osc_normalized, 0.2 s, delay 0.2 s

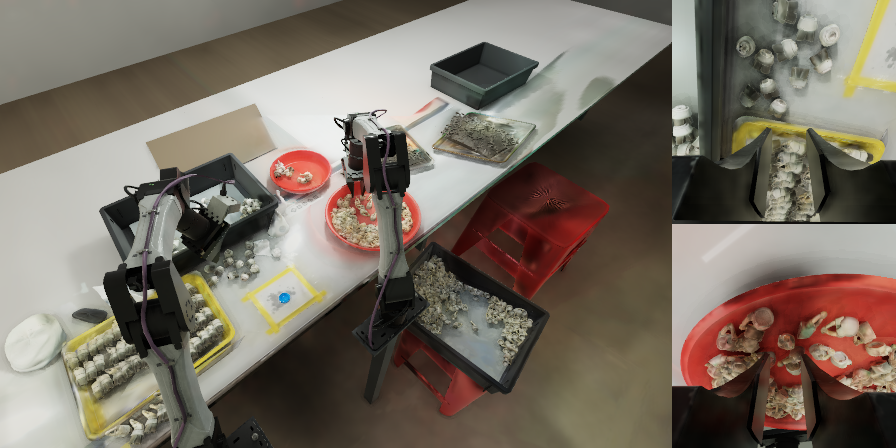R 365 -462 49, 8 -3 -100, -52 -85 -2, 28. L 391 24 117, 2 -37 -93, -98 -18 5, 31. Camera -211 120 837, 50 -42 -76, -65 -76 0

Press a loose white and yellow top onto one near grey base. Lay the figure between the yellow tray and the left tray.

[-0.002, 0.002, -0.002, 0.000, 0.000, 0.000, 0.38, 0.017, -0.040, -0.089, 0.006, 0.014, -0.078, 0.30]
